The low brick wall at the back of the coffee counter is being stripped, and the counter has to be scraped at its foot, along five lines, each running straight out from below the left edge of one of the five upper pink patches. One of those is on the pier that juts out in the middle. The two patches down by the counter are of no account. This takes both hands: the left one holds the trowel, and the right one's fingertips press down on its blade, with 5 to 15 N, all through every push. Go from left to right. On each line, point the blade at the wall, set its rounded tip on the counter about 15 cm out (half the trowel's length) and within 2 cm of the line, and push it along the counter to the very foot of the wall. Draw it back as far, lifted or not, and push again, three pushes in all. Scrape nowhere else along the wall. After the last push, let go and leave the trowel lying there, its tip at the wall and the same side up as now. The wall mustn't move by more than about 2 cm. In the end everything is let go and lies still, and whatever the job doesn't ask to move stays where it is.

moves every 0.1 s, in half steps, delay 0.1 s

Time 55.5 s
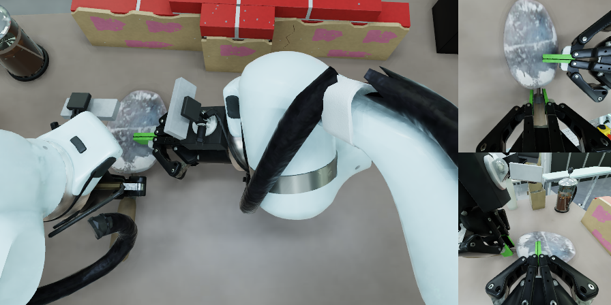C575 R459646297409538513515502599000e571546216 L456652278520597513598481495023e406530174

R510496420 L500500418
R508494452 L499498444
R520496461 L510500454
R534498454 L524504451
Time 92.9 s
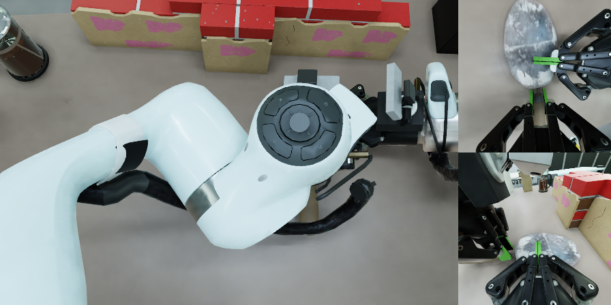C575 R529654307408537514515501599000e595540219 L530657289520597512598480495023e430548214

R505516516 L495500530
R505514514 L495498528
R505514512 L495498524
R506516508 L495498520
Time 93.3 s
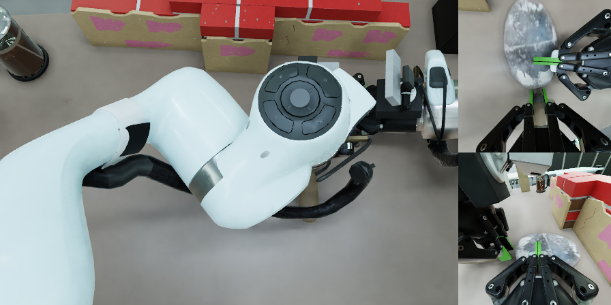C575 R530654313408537514515501599000e594541222 L530657294520597512598480495023e431551217

R504516504 L495500518
R504516504 L493500518
R504516504 L493500516
R504516498 L493498514
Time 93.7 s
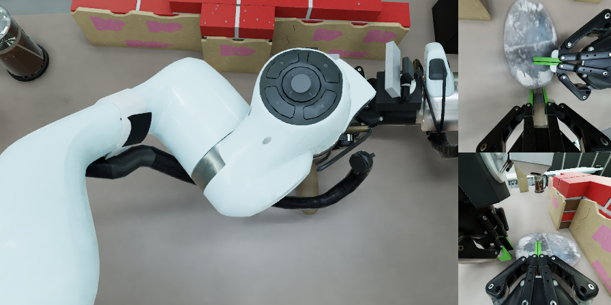C575 R530654316408537514515501599000e594542224 L530657297520597512598480495023e432552218

R504516492 L493498512
R505516488 L494498508
R503516488 L494500508
R503516488 L494500508
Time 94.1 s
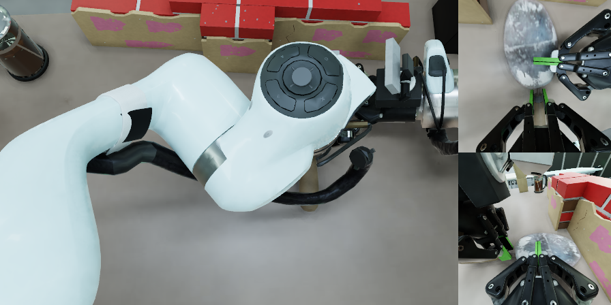C575 R530654316408537514515501599000e594543224 L530657298520597512598481495023e432552218

R503516488 L494500508
R503516488 L494500508
R503516488 L494500508
R503516488 L494500508
R503516488 L494500508
R505506480 L494496496
R505494474 L493490484
R508480452 L490484455
R507468438 L487480437
R507470444 L485488439
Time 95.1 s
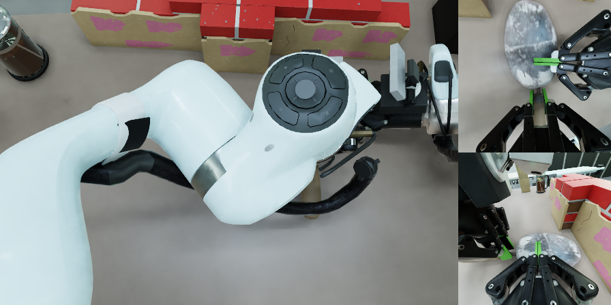C575 R531651311408538513515501599000e596540219 L531654292520597513598480495023e431550215

R505478444 L485496441
R505488438 L485500437
R503490426 L485498427
R509488428 L491496428
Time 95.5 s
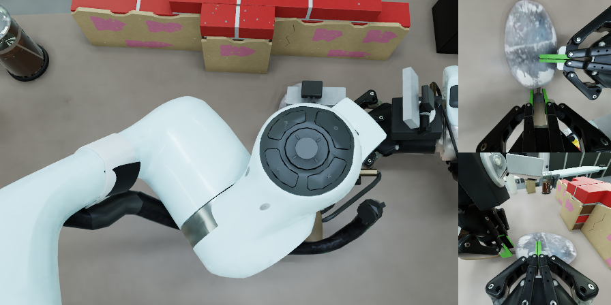C575 R532647299408538513514502599000e599535209 L530652279520597512598480495023e428544207

R513492429 L497498432
R515498431 L501502436
R535496442 L519502447
R552496452 L536502460
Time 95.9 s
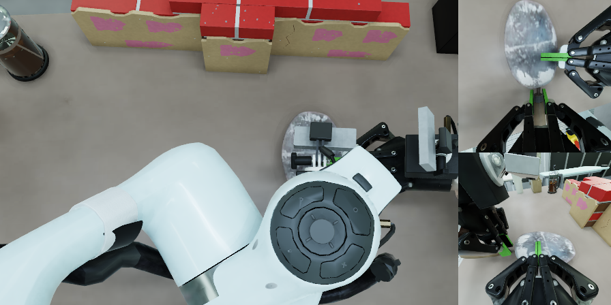C575 R535646285408538513515502599000e603531197 L532650265520597512598480495023e427540201

R560496459 L546504468
R556500467 L551510480
R553508478 L550514492
R551510484 L550516498
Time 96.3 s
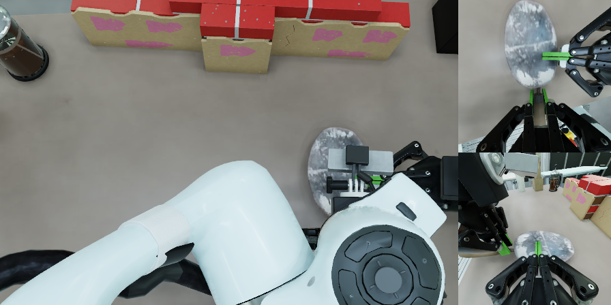C575 R546646279409538514515501599000e607530190 L543650259521597512598480495023e432542201

R535506486 L530514499
R509518488 L506516502
R492526490 L492522504
R490530492 L494526502
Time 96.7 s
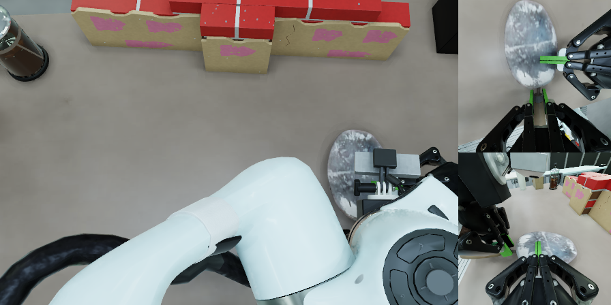C575 R552649277409538513515501599000e608530191 L550652259520597512598480495023e436546204

R494522494 L498522500
R496514496 L496516502
R494514496 L494512504
R494516496 L494510504
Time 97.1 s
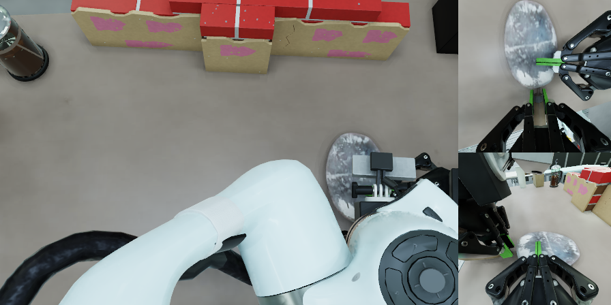C575 R551653276409538513515501599000e607531196 L550656258520597512598480495023e438547205

R496518496 L494508502
R498518494 L494506502
R498520492 L494504502
R500518492 L496504502
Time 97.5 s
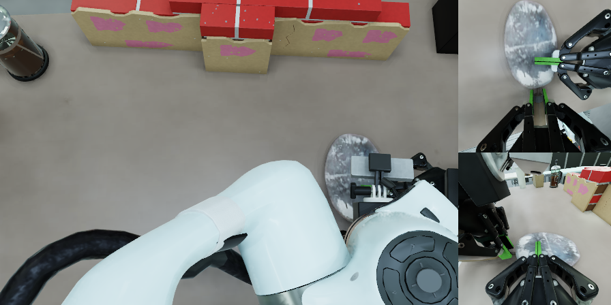C575 R550654277408537514515501599000e606531198 L550657258520597512598481495023e438547206

R500516492 L496500502
R500516490 L496500502
R500516490 L496500502
R500516490 L496500502
R500516490 L496500502
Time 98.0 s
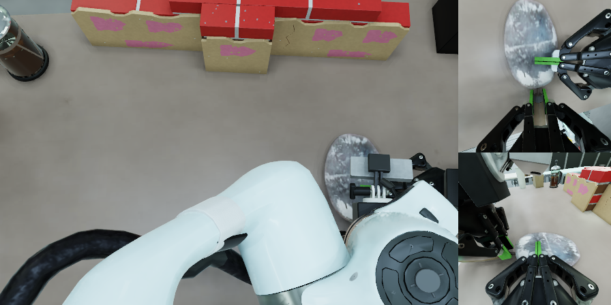C575 R550654277408537514515501599000e606531199 L550657258520597512598481495023e438547206

R502516490 L496500502
R502516490 L496500502
R502516494 L496500506
R502516498 L496500510
R504516506 L497500518
R505516512 L501500524
R505516516 L505500528
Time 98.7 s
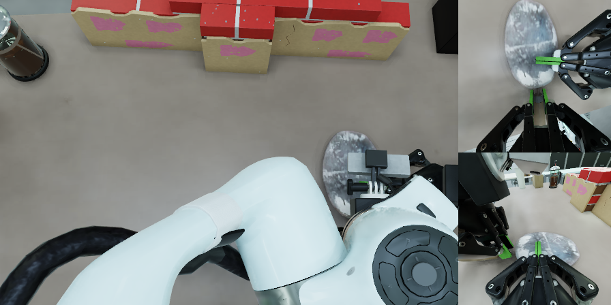C575 R550654279408537514515501599000e605532200 L549657260519597513598481496023e438548206

R505516516 L505500526
R505516514 L505498526
R505516514 L505498526
R507516516 L507500526
